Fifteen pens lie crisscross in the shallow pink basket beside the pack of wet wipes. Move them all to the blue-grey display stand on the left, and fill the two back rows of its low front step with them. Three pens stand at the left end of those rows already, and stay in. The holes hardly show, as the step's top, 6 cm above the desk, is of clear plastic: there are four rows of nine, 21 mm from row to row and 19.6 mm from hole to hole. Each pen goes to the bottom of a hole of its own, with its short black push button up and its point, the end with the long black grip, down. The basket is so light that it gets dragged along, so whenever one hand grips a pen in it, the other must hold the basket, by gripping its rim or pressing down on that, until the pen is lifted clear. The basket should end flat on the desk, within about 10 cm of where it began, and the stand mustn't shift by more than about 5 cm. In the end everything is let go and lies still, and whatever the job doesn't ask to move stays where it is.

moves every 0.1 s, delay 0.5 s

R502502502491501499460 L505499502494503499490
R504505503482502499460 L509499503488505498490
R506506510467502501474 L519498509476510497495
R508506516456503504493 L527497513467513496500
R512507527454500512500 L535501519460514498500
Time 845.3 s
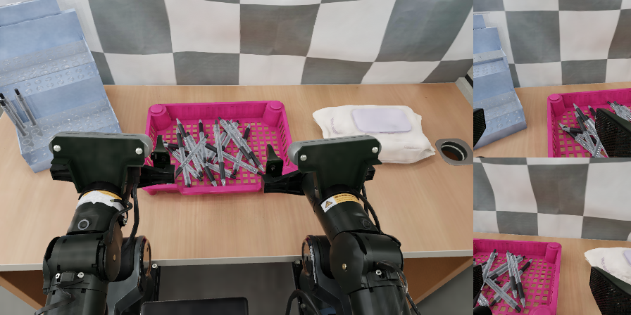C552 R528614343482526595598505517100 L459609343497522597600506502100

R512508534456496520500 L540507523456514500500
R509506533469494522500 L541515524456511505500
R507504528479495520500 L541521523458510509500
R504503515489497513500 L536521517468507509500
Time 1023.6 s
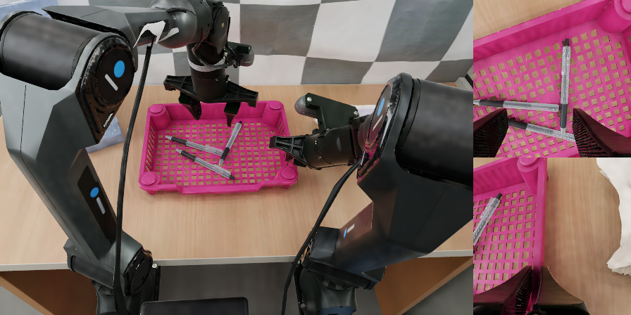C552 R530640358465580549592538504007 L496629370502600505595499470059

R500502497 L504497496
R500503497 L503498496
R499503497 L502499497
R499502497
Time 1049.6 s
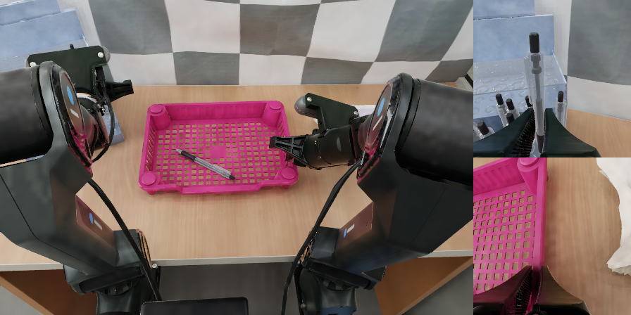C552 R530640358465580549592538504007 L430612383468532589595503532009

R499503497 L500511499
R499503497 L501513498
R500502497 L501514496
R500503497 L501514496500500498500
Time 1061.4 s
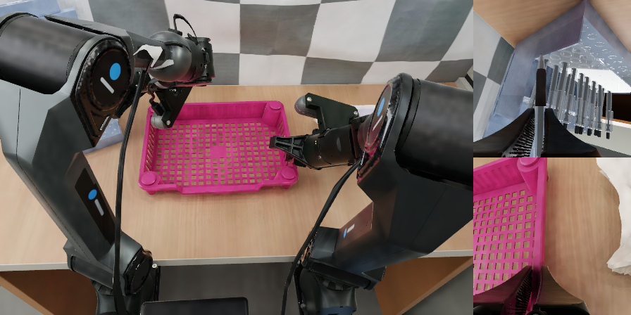C552 R530640358465580549592538504007 L442614381424549542458512410009

R499502497
R500502497
R499503497
R499503497
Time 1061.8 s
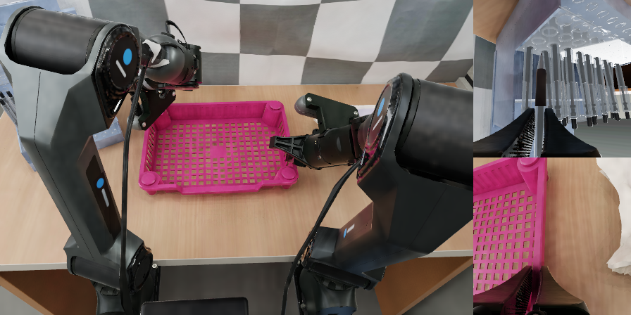C552 R530640358465580549592538504007 L435616384419544540455497411009

R499502497
R499502497
R500503497
R500502497 L501501501499504498500
R499502497 L503501501498507496500
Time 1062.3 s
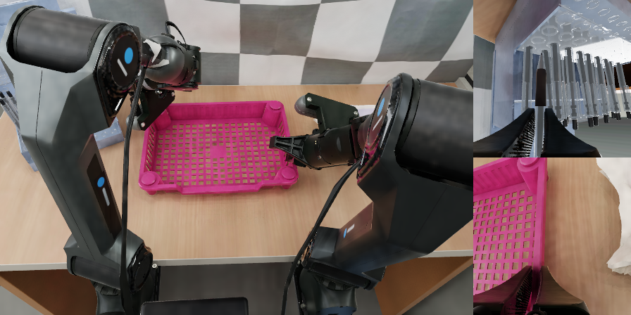C552 R530640358465580549592538504007 L435616384419543540454496411009

R499502497 L503504500498507496500
R499503497 L502505499499504498500
R499503497 L500507499
R499502497 L500507499
R499503497 L500507499
R499503497 L500508499
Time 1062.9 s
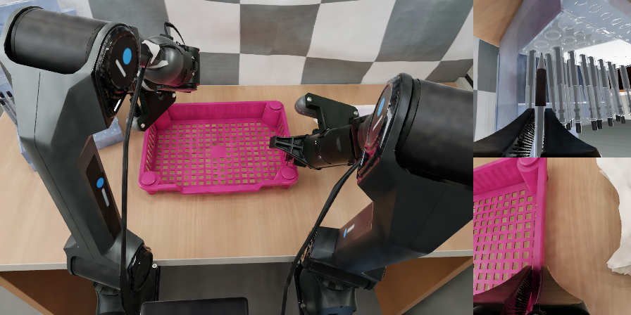C552 R530640358465580549592538504007 L436617384422546543450497413009

R499502497 L500509499500501498500
R499503497 L500511499
R500503497 L500512499
R500502497 L500512499
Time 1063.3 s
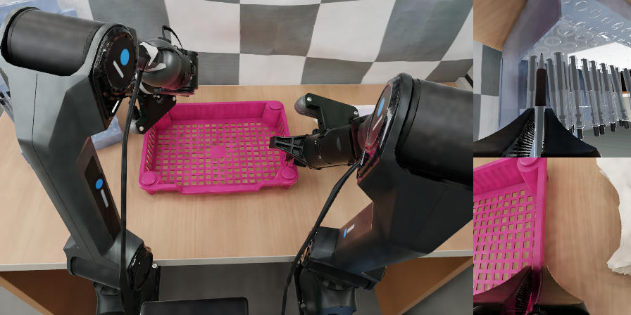C552 R530640358465580549592538504007 L436619384423546544449497414009

R499502497 L499512498500500498500
R499502497 L499512498
R499503497 L500512498
R499503497 L500513498499500497500
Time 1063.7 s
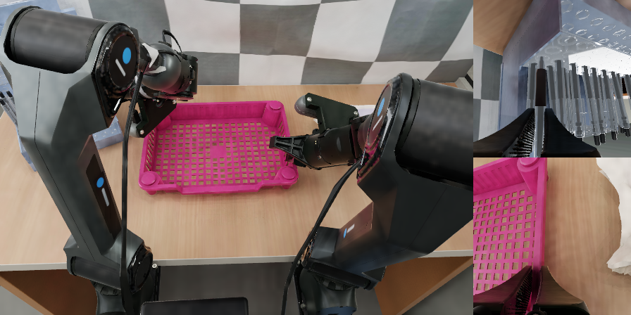C552 R530640358465580549592538504007 L436621384424546545448498414009

R499502497 L500514498500500497500
R499503497 L500514498500501497500
R499503497 L500513498500501497500
R499502497 L500512498500501497500
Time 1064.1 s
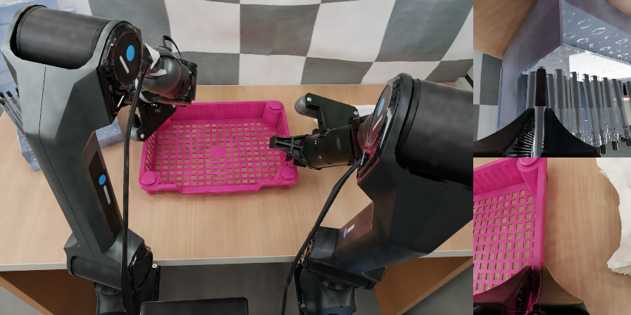C552 R530640358465580549592538504007 L435624384424546545449499414009

R500503497 L500512499
R499503497 L500513499500500497500
R499502497 L500513499500500497500
R499502497 L500509498
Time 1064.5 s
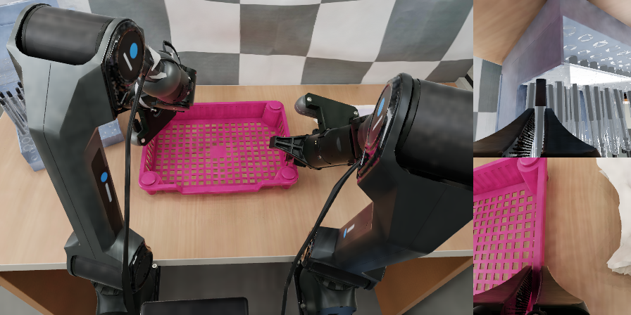C552 R530640358465580549592538504007 L435627384425548546448501414009

R499503497 L500506498
R499503497 L500503499
R499502497 L501503499
R499503497 L501503499
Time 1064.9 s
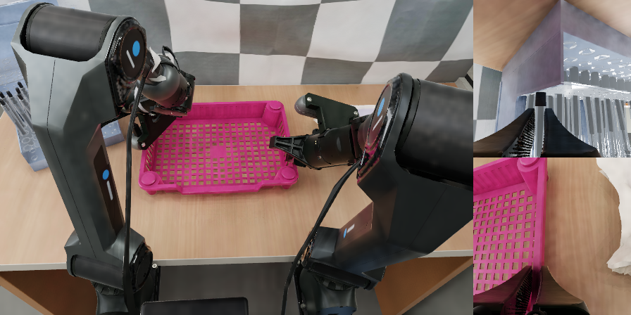C552 R530640358465580549592538504007 L435630384426549546449502414009

R500503497 L500503499
R499502497 L500502499
R499502497 L501502499
R499503497 L501502499
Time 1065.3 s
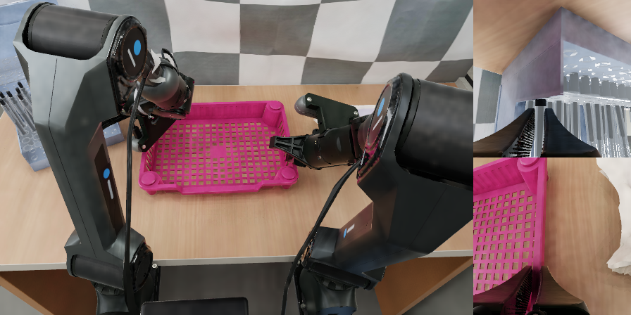C552 R530640358465580549592538504007 L435631384426550546449503414009

R499502497
R499503497
R499503497
R499502497
R499502497
R499502497498500501523 L500501499500500500505
R499503497499499501523 L500501499500500500505
R500501499499499500514
R501496505 L500498501
R501495506 L500497502
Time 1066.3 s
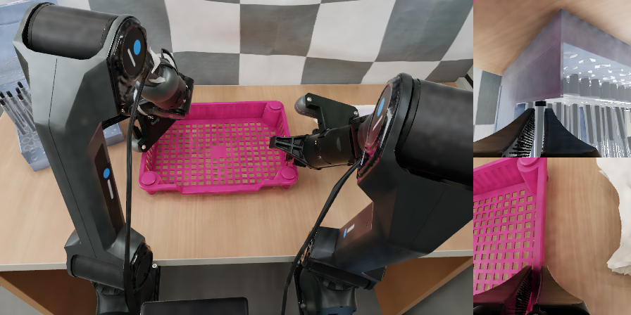C552 R530640358465580549592538504007 L435631384427550546449503414009

R502495506 L500497501
R501496505 L500497501
R502491503502500500505 L510493495
R503485502501500500505 L520490488
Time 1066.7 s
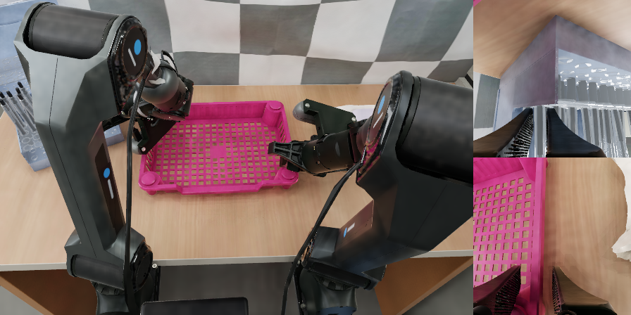C552 R529642356464581546592539503029 L435632383427551546449502414012

R507469501 L537483476500500500517
R511456500 L546477466500499500517
R511457499 L541479467499499500521
R509463497 L531483471498500499514
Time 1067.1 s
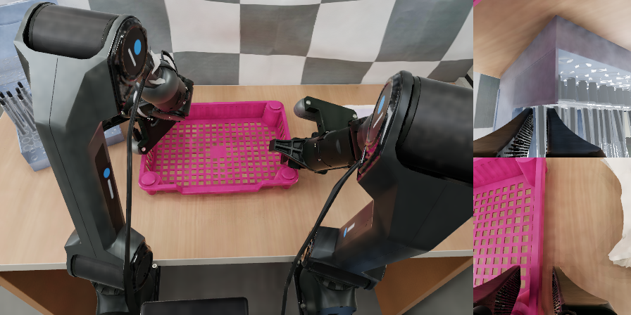C552 R530641357464581547592538504031 L436632383427551546448503415012

R505479497 L516489482498500499507
R502490497 L506493490
R501497498 L500496495
R501497499 L499496497
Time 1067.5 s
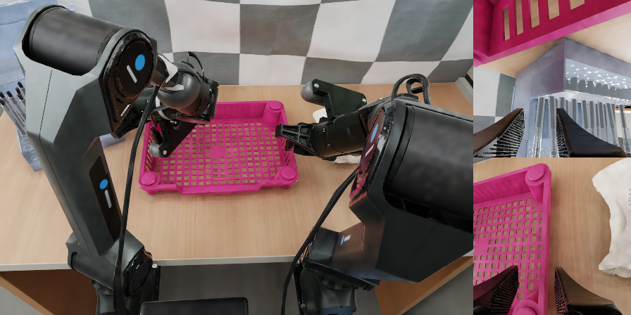C552 R532629358464580548592538505033 L450627376429551548447505415036

R502497500 L499496497
R502497500 L499497498
R501498501 L499498498
hold
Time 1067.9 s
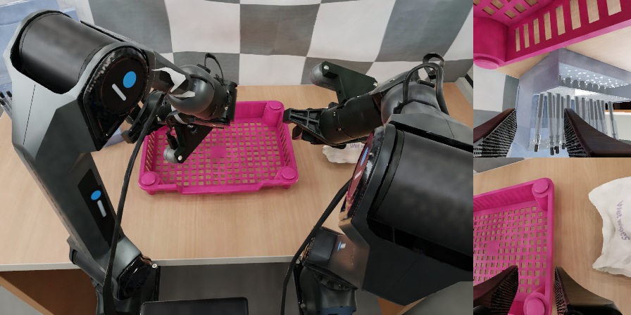C552 R533625358464581546592539505033 L455625372430553548446505416043

hold
hold
hold
hold
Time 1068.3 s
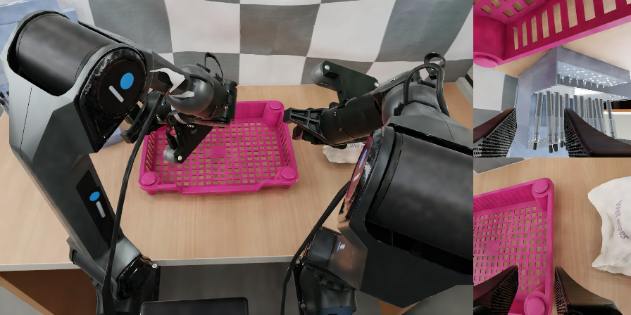C552 R533624358464581547592539504033 L454624372429553547447504416043

hold
hold
hold
hold
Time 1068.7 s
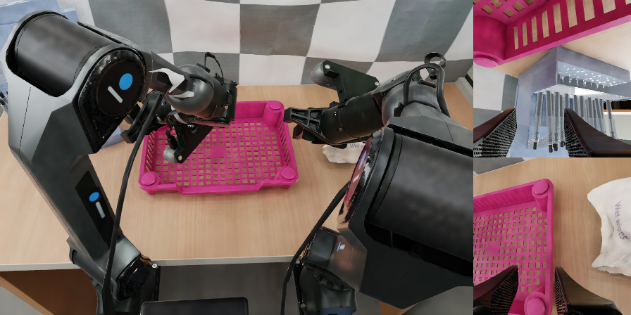C552 R534624358464581547592539504033 L455624372429553547447504416043

hold
hold
hold
hold
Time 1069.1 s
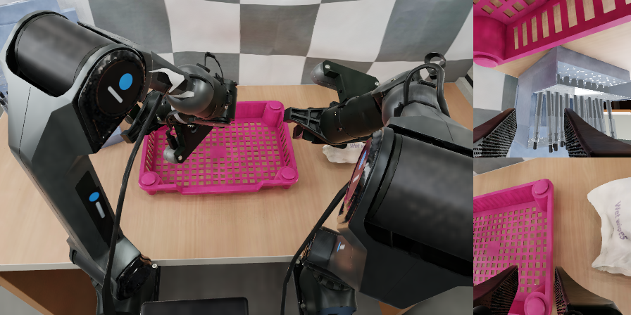C552 R534624358464581547592539504033 L455624372429553547447504416043

hold
